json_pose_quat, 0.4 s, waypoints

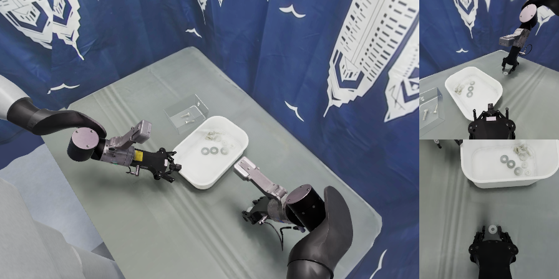R 465 -156 35, -3 41 -91, 100 5 -1, 38. L 373 63 76, 66 -54 -53, -63 -77 0, 0. Camera 235 -243 754, 34 40 -85, 76 -65 0
{"right": {"position": [0.465, -0.156, 0.035], "rotation": [0.157, -0.673, -0.709, -0.140], "gripper": 0.038}, "left": {"position": [0.373, 0.063, 0.076], "rotation": [0.163, 0.824, -0.294, 0.457], "gripper": 0.000}}

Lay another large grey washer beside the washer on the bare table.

{"right": {"position": [0.480, -0.068, 0.094], "rotation": [0.157, -0.670, -0.711, -0.145]}, "left": {"rotation": [0.162, 0.824, -0.295, 0.455]}}
